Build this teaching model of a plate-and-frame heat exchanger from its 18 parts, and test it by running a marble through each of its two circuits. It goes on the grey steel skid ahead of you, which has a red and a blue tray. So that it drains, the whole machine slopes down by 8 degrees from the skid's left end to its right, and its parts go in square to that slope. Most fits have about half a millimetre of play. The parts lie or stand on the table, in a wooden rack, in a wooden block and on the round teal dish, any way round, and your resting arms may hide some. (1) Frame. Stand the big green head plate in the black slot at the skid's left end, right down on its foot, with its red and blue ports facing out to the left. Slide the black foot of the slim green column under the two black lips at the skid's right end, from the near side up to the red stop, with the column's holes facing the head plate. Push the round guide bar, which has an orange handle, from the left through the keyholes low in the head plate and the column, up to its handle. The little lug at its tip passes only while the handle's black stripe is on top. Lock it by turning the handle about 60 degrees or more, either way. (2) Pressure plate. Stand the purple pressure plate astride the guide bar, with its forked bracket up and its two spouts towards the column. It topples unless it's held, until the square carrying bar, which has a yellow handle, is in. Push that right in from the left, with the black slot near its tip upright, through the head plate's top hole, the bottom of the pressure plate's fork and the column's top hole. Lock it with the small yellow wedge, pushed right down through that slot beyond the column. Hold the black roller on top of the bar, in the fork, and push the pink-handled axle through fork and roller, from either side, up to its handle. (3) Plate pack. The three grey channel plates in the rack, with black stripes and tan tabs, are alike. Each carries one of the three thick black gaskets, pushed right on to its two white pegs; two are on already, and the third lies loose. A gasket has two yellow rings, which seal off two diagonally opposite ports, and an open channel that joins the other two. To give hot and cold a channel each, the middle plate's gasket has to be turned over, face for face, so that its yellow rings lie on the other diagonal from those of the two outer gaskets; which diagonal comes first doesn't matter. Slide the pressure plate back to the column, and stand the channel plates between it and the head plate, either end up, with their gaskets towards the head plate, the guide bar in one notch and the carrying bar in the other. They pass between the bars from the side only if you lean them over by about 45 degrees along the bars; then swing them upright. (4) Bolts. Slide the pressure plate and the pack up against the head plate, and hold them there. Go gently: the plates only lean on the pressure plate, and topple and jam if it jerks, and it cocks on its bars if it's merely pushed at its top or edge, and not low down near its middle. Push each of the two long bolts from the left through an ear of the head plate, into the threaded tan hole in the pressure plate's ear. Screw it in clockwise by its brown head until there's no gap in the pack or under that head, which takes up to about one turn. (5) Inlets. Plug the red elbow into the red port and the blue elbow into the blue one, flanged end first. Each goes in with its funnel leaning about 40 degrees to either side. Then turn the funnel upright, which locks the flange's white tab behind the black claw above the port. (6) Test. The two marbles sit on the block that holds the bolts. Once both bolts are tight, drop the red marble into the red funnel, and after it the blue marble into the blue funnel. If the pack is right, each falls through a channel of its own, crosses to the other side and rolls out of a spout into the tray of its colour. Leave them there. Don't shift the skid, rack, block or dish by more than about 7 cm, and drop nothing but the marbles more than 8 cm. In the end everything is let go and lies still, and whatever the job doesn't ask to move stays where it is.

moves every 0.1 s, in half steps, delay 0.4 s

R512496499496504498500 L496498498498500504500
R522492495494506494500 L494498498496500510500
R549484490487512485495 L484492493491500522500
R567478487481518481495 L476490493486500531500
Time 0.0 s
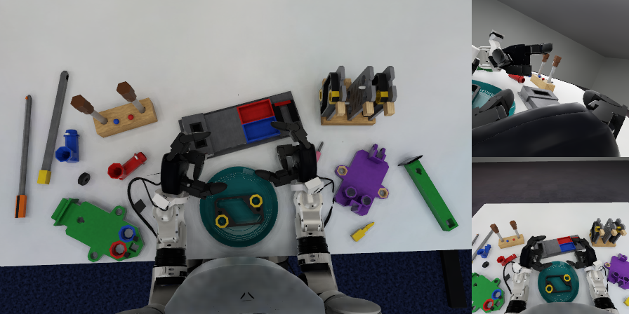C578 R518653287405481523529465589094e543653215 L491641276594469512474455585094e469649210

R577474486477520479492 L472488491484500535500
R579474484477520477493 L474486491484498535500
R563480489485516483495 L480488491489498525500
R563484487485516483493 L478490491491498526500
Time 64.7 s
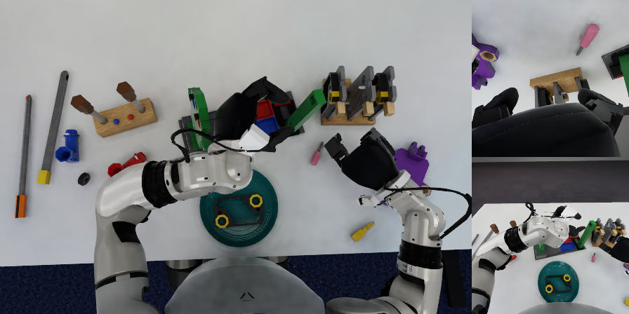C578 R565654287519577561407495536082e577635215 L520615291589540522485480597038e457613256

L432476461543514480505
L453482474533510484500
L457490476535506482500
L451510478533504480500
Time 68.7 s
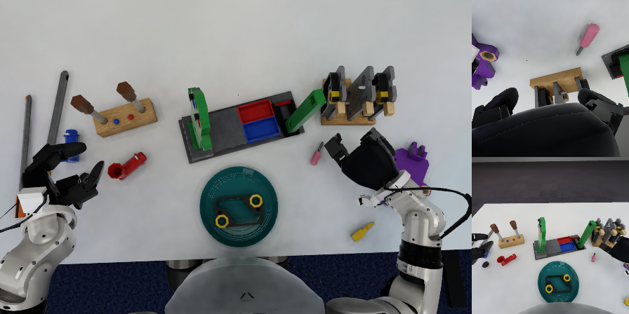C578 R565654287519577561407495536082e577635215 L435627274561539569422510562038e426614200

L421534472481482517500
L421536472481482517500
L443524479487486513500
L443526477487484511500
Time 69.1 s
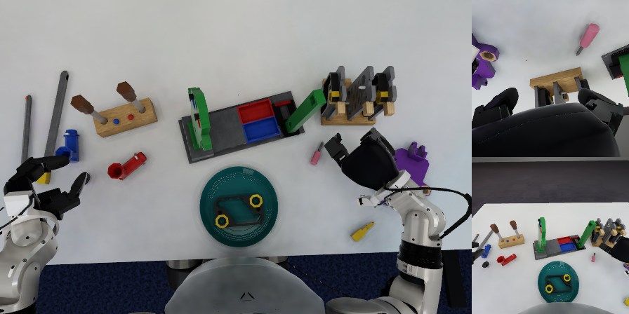C578 R565654287519577561407495536082e577635215 L426633270554551567419512557038e426612197

L435530475487480511500
L423538468485476511500
L443526475490482510500
L443526475490482510500
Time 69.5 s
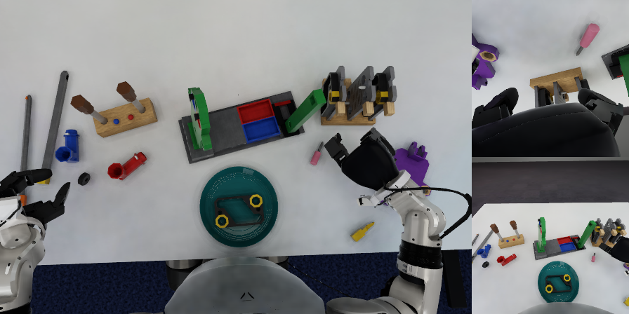C578 R565654287519577561407495536082e577635215 L416640265545561565414511549038e426611196

L435532471488478509500
L424538466486472509500
L445526473490480508500
L445526471490478508500
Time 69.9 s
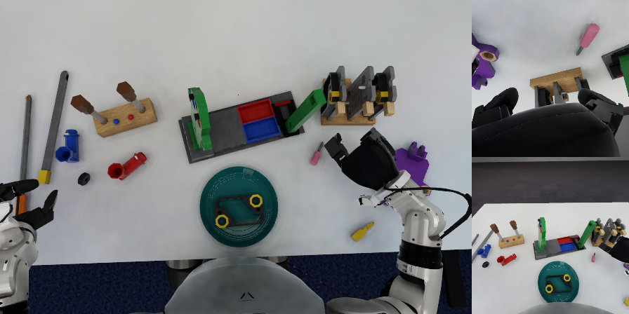C578 R565654287519577561407495536082e577635215 L407646262535568565408510539038e426611196

L439528469490476508500
L433530469490474508500
L445524469492478508500
L455520472492482506500
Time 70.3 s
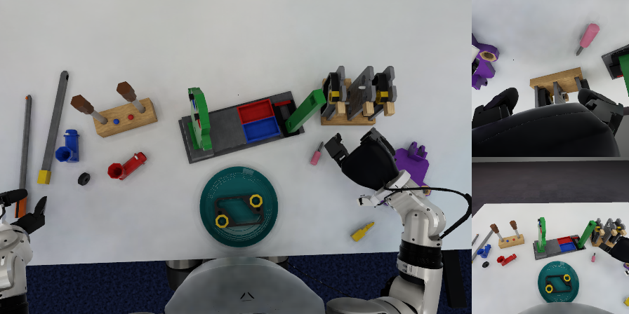C578 R565654287519577561407495536082e577635215 L399651258526572564404510527038e426613198

L459514474494484506500
L461512476494484506500
L465510478494486504500
L469506480494490504500
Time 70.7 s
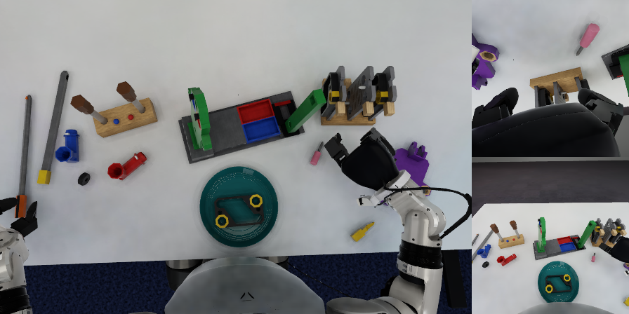C578 R565654287519577561407495536082e577635215 L391657255517575564402510515038e426615200

L473506481494490504500
L475504483496490506500
L475504483496490506500
L473504481496490506500
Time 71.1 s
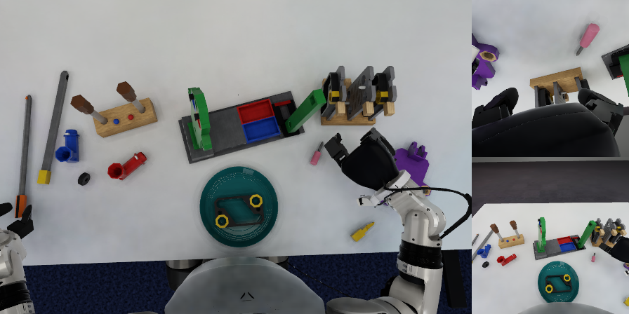C578 R565654287519577561407495536082e577635215 L386659253512577563401509507038e426616202

L479500483496494504500
L485498485496496504500
L487496487
L487494489498498504500
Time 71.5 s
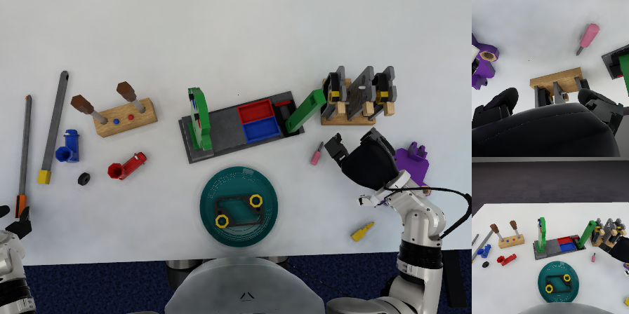C578 R565654287519577561407495536082e577635215 L384661252509577563400509503038e426617203

L487494489
L487492489
L490494492
L492494496
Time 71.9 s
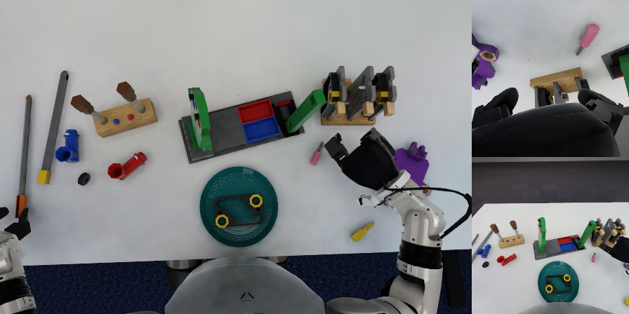C578 R565654287519577561407495536082e577635215 L383662251508578562400509502038e426617204

L494494498
L496498498
hold
hold
